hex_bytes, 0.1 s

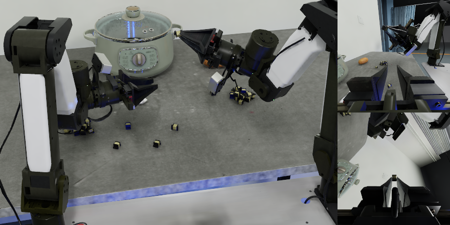R 37 486 1107, -91 -29 30, 4 -78 -62, 12. L -42 590 1057, 92 0 38, 38 1 -92, 25. Camera 748, 0 53 85, 100 0 0

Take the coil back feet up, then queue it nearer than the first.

7E681080D7F07D8750FFF800800800800800800B5C
